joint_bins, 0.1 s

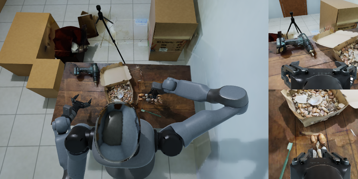R joints -127 -33 65 117 56 -23 -24, 348 -147 94, 3 39 -92, 100 -9 0, 24. L joints 108 -80 -73 -135 -13 34 43, 307 340 156, 79 -19 -58, -25 -97 -3, 103. Camera -8 -49 1211, 34 1 -94, 4 -100 0

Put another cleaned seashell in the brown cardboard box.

128 135 122 127 123 128 130 57 128 128 128 128 128 128 128 255
